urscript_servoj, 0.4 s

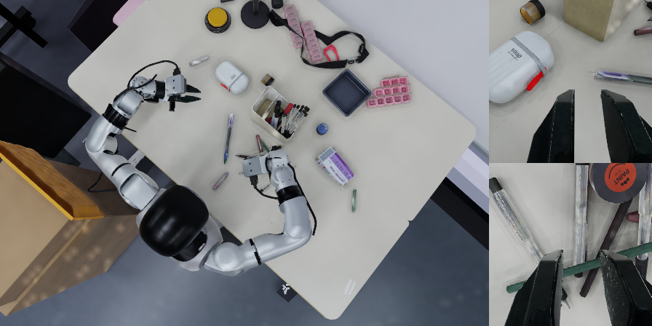R joints -89 -46 87 2 7 7 72, 278 -69 60, -8 6 -100, 63 78 0, 22. L joints -9 71 9 -1 -43 27 -57, 299 226 133, 55 -66 -51, -77 -64 1, 16. Camera 138 -98 1328, 8 8 -99, 63 -77 -1
servoj([-1.5462, -0.8076, 1.5098, 0.0412, 0.1162, 0.1188, 1.2559]) # right
rq_move(185) # right
servoj([-0.1558, 1.2347, 0.1636, -0.0212, -0.7503, 0.4680, -1.0024]) # left
rq_move(204) # left

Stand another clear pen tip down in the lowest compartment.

servoj([-1.5549, -0.7961, 1.5219, 0.0552, 0.0931, 0.1159, 1.2621]) # right
rq_move(181) # right
rq_move(205) # left
